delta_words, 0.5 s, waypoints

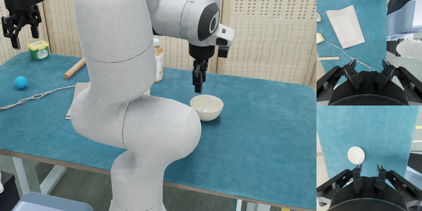R 132 534 957, 5 99 14, -28 14 -95, 50. L -409 429 1030, 0 100 0, -34 0 -94, 85. Camera 739, 0 54 84, 100 0 0

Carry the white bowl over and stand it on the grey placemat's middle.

R right 26 down 73 away 39 tipaway 1 ccw 2 open 1
